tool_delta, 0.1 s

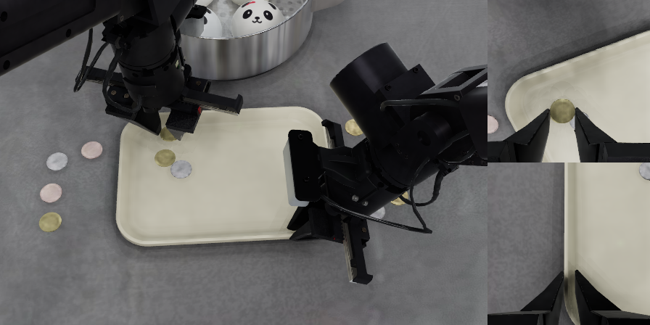R 58 599 305, -52 85 -3, -5 0 100, 10. L -84 578 418, 5 100 7, 96 -3 -29, 23. Camera 620, 0 84 55, 100 0 0

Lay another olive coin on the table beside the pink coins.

R500500500500500500493 L479475492501500489493
